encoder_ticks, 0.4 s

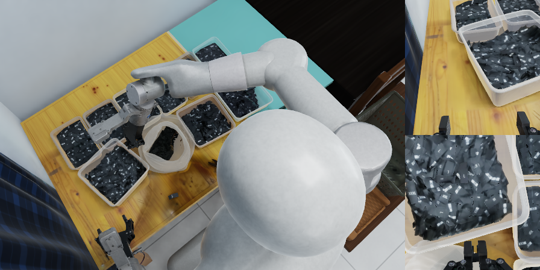R joints 79 13 -95 -69 40 44 45, 472 79 125, 4 39 -92, 100 -2 3, 6. L joints 56 15 -10 -128 -14 9 -8, 299 259 107, 89 -13 -44, -15 -99 0, 71. Camera 16 159 1137, 31 -25 -92, -63 -78 0
2947,2194,972,1265,2503,2545,2556,6,2684,2217,1936,590,1888,2146,1962,71

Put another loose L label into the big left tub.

2846,2069,1003,1425,2490,2516,2502,0,2684,2217,1936,590,1888,2146,1962,71
